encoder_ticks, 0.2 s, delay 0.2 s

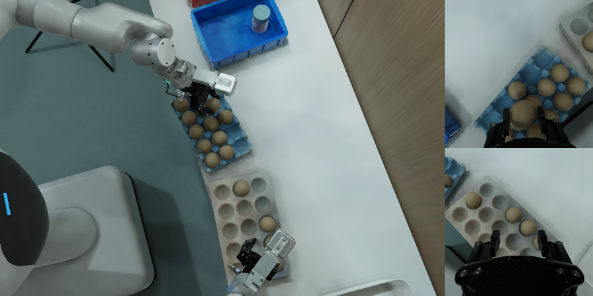R joints 83 56 -90 -86 77 49 13, 559 -215 198, 44 37 -82, 63 -77 -1, 49. L joints -63 46 70 -86 -79 58 6, 551 180 142, 42 -27 -87, -55 -83 0, 39. Camera 470 -191 1230, 7 22 -97, 96 -29 0
2994,2682,1028,1066,2923,2608,2193,49,1334,2574,2842,1070,1150,2712,2115,39

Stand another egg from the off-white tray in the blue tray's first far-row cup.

2994,2682,1028,1066,2923,2608,2193,50,1345,2629,2879,1148,1225,2631,2001,33
